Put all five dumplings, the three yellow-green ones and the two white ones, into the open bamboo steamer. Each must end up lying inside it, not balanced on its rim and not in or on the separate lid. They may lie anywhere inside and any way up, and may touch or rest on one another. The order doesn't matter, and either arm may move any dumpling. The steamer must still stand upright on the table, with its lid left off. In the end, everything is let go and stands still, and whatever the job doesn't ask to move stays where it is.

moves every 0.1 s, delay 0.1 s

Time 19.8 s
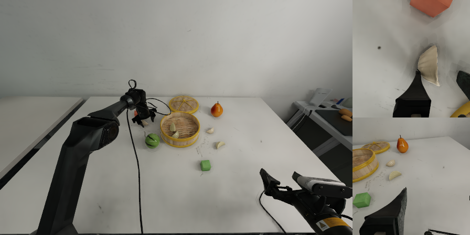C543 R586600293506538592599505492100 L458632379503599517582488556059

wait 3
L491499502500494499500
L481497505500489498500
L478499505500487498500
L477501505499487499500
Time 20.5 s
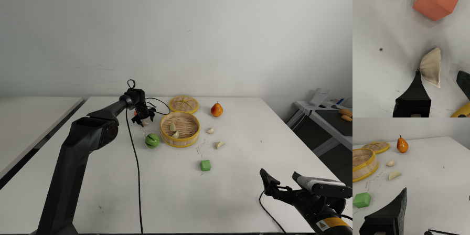C543 R586600293506538592599505492100 L455632380504598518578486561059

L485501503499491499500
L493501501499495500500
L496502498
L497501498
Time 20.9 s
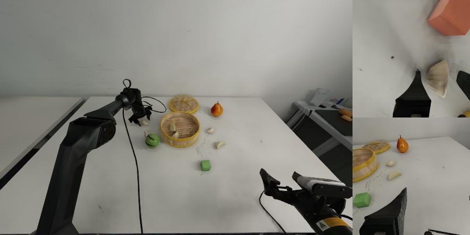C543 R586600293506538592599505492100 L452632381503598519573485566059

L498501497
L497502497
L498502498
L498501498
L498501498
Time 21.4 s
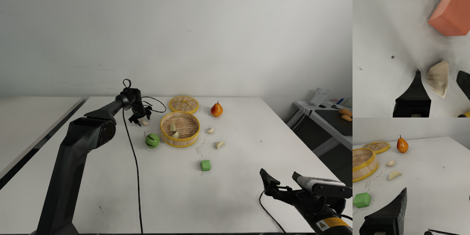C543 R586600293506538592599505492100 L452632381503598519572485567059

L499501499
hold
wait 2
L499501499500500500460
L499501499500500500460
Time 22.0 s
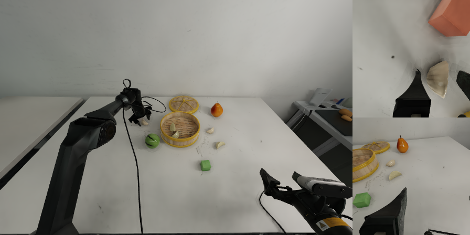C543 R586600293506538592599505492100 L452632381503598518572486568045

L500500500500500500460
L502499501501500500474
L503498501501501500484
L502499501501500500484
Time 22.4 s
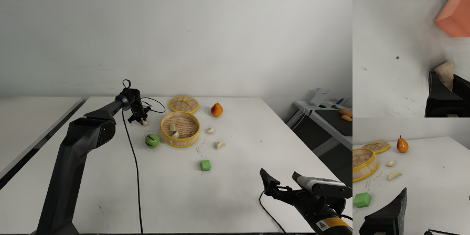C543 R586600293506538592599505492100 L451633381502599517572486568016

L501499501501500500484
L501499501
L501499501
L501499501
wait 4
L504486500501502500490
L507473500502504500490
L523457499505513501490
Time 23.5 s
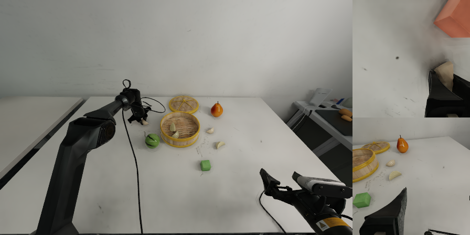C543 R586600293506538592599505492100 L451632381502598518572486568016

L538441499509521501490
L553438499512529502490
L562443499514533503490
L567456498513536504490
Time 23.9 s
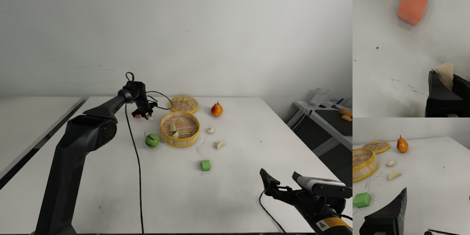C543 R586600293506538592599505492100 L466618380506597525588483544016

L569465498513538505490
L567477499513537505490
L565488499513536505490
L555505500511531505490
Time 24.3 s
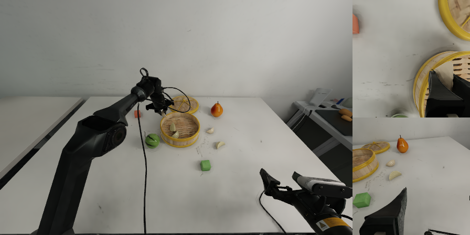C543 R586600293506538592599505492100 L489611379514593533599485502016

L547517501509526504490
L532522502506518503490
L521525502504512502490
L510521501502506501490
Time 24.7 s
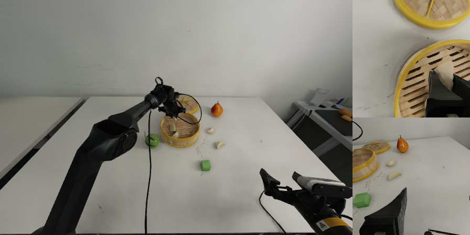C543 R586600293506538592599505492100 L501620378518592535597490478016

L505515502501503500490
L503505502
L503498502
L502495502
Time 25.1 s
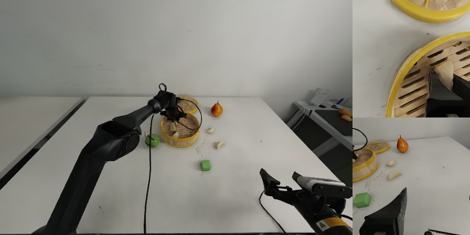C543 R586600293506538592599505492100 L502624378518592535597491476016

L502495502
L502495502
L502495502
L502495502
L502496502
L501496501
